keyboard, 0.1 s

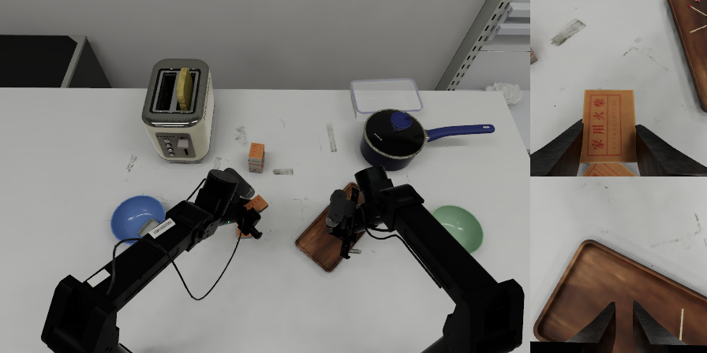R 163 844 341, -47 87 13, 28 0 96, 12. L -27 813 382, 52 73 44, 66 -1 -75, 37. Camera 902, 0 87 50, 100 -1 0

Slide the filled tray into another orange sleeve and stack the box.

R> d14 f2 w10 k1 e1 l1 x1 L> r4 w21 q7 x2
